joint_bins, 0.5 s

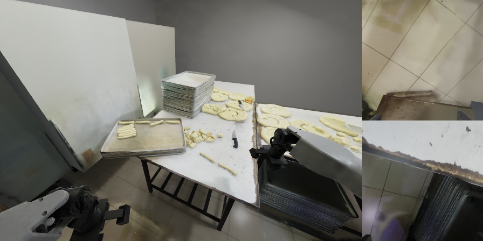R joints -41 -63 46 101 25 -35 87, 572 -377 251, 13 -5 -99, 99 -9 13, 65. L joints -25 70 12 -143 -36 54 100, 300 323 280, 6 6 -100, -98 -17 -7, 49. Torso joints -68. Base. Head 0 33. Camera 150 62 792, 84 0 -54, 0 -100 0

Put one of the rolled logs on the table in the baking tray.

128 128 128 128 128 128 128 188 128 128 128 128 128 128 128 141 128 148 131 125 128 128
